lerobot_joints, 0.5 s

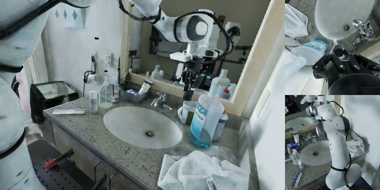R joints -8 27 -15 -85 3 110 21, 638 -247 181, -5 -6 -100, 70 71 -8, 42. Camera -35 -369 403, 80 45 -39, 53 -84 11
{"j1.pos": -7.6, "j2.pos": 27.3, "j3.pos": -15.3, "j4.pos": -85.1, "j5.pos": 3.0, "j6.pos": 110.2, "j7.pos": 21.3, "grip.pos": 48}

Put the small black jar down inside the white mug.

{"j1.pos": -10.4, "j2.pos": 36.5, "j3.pos": -14.7, "j4.pos": -71.2, "j5.pos": 4.4, "j6.pos": 104.1, "j7.pos": 19.8, "grip.pos": 3}
